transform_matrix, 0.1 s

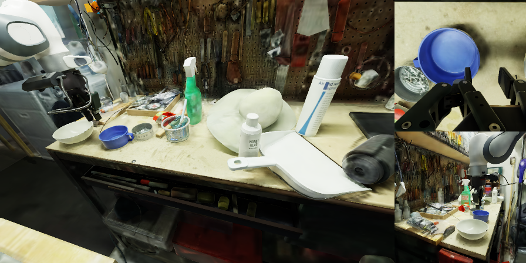R 456 -37 109, 1 -13 -99, 1 99 -13, 39. Camera 66 -569 365, 79 27 -55, 28 -96 -8
matrix: -1.000 0.006 0.006 0.456 0.005 0.991 -0.135 -0.037 -0.007 -0.135 -0.991 0.109; gripper: 0.039

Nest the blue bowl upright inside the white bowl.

matrix: -1.000 0.006 0.002 0.457 0.006 0.991 -0.136 -0.043 -0.003 -0.136 -0.991 0.069; gripper: 0.038
